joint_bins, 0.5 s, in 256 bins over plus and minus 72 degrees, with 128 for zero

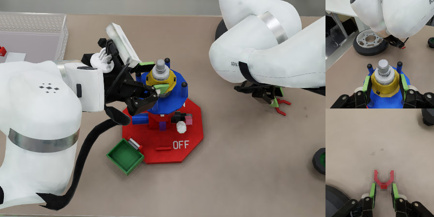R joints 42 17 -19 -117 -13 110 149, 468 -281 27, -24 -44 -87, -88 47 0, 29. L joints -41 -22 -7 -145 -106 168 114, 390 17 237, 43 -75 -50, -87 -49 -1, 51. Camera -13 -8 861, 47 2 -88, 2 -100 -1

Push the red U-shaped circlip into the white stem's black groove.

128 129 128 127 128 129 128 1 128 128 128 128 128 128 128 34
